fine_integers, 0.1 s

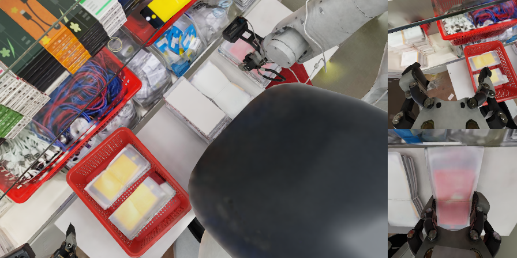R 326 -376 27, 35 1 -94, 1 -100 0, 81. L 359 334 224, 79 -25 -56, -29 -96 1, 120. Camera 169 49 1100, 13 -14 -98, -74 -67 0
32583,-37648,2735,-30856,-192,-5536,8064,35938,33370,22413,26279,-3882,13832,12020

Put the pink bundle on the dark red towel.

32513,-37833,2425,-30945,-206,-5398,9672,35938,33370,22413,26279,-3882,13832,12020
